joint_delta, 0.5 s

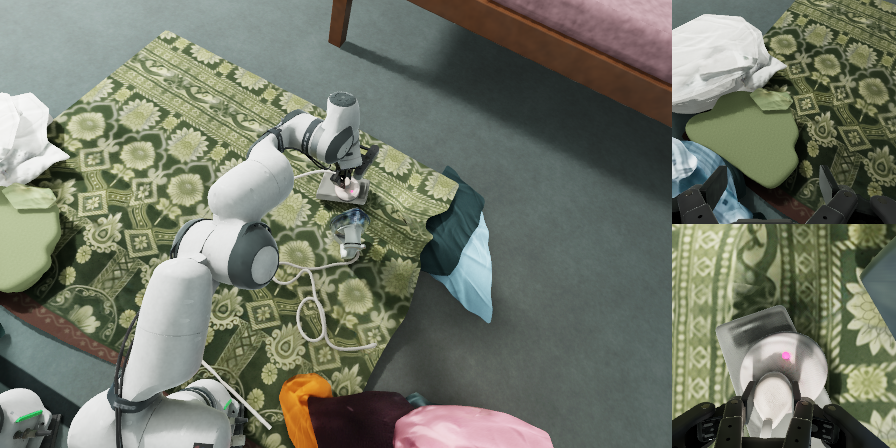R joints -11 65 -32 -54 20 113 89, 666 -641 72, -11 -16 -98, -82 57 0, 39. L joints 7 -64 4 -161 -3 126 10, 353 275 396, 50 -2 -87, -1 -100 1, 89. Camera 103 -461 1050, 38 -13 -92, -5 -99 12

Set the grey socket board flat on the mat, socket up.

R485513501519502495503461
